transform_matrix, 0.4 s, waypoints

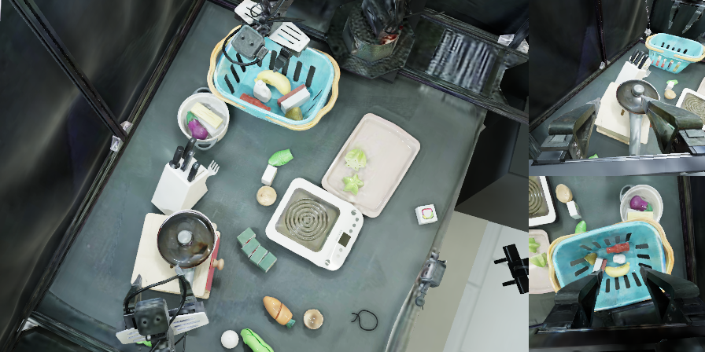R 175 -234 194, 8 34 -94, 98 -20 2, 57. L 165 247 222, 55 -75 -37, -80 -60 3, 62. Camera -47 257 1250, 11 -24 -96, -91 -41 0
right matrix: 0.180 0.980 0.083 0.175 0.919 -0.198 0.341 -0.234 0.351 0.015 -0.936 0.194; gripper: 0.057
left matrix: 0.237 -0.802 0.548 0.165 -0.279 -0.596 -0.753 0.247 0.930 0.026 -0.365 0.222; gripper: 0.062

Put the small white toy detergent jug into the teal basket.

right matrix: 0.185 0.979 0.084 0.177 0.917 -0.203 0.343 -0.232 0.352 0.014 -0.936 0.195; gripper: 0.058
left matrix: 0.239 -0.803 0.547 0.165 -0.279 -0.596 -0.753 0.247 0.930 0.027 -0.366 0.222
